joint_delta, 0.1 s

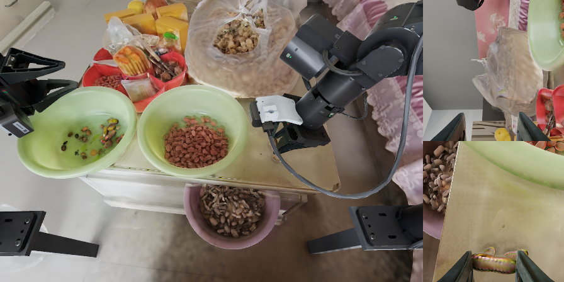R joints 50 86 53 -43 -15 -44, 156 -165 68, -5 35 -94, 99 10 -1, 34. L joints -6 74 13 60 70 91, 228 236 184, 23 -97 -1, -1 0 -100, 40. Camera -68 -20 437, 53 -2 -85, -2 -100 1

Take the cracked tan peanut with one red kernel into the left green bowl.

R490489565447465493497 L500500500500500500501
